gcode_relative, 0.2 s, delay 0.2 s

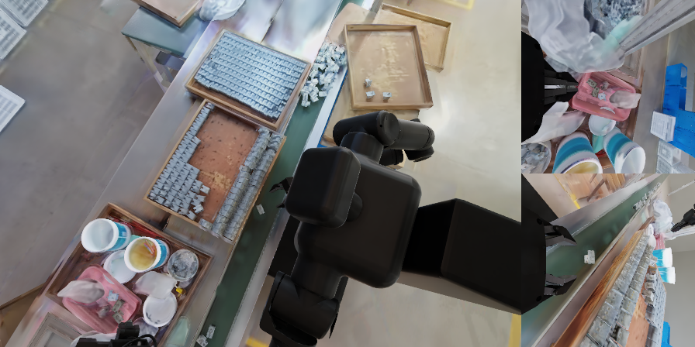R 156 -56 44, 51 56 -65, 73 -69 -3, 61. L 446 569 168, 54 12 -83, 22 -98 0, 6. Camera 136 148 1101, 11 -25 -96, -91 -40 0

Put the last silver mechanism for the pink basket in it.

T1 G91 G1 X1.1 Y0.8 Z0.7 A0.1 B-0.4 C0.1 S61.7
T2 G91 G1 X0.0 Y0.0 Z0.0 A-0.1 B-0.1 C0.1 S0.0
